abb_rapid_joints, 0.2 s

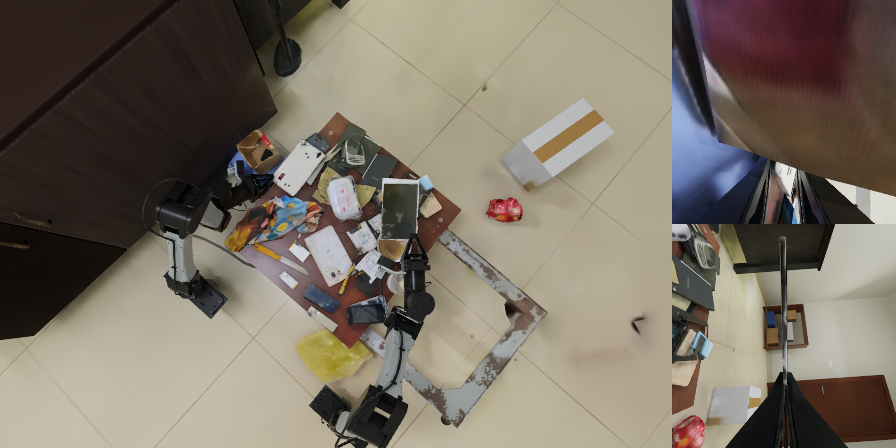R joints 13 111 67 44 -27 -90, 527 -115 244, 77 63 -1, 1 0 100, 3. L joints 21 130 33 78 36 -79, 427 364 12, 92 -28 -27, 26 -7 96, 26. Camera 302 -34 1282, 12 10 -99, 64 -77 0
T_ROB_R: MoveAbsJ [12.8,111.4,66.7,44.0,-26.7,-89.8], vmax, fine, tool0;
T_ROB_R: g_MoveTo 2.7;
T_ROB_L: MoveAbsJ [20.9,130.2,33.2,77.5,36.0,-78.7], vmax, fine, tool0;
T_ROB_L: g_MoveTo 25.6;

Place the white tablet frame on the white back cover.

T_ROB_R: g_MoveTo 0.0;
T_ROB_L: MoveAbsJ [19.6,131.2,34.9,76.4,33.6,-79.3], vmax, fine, tool0;
T_ROB_L: g_MoveTo 25.9;
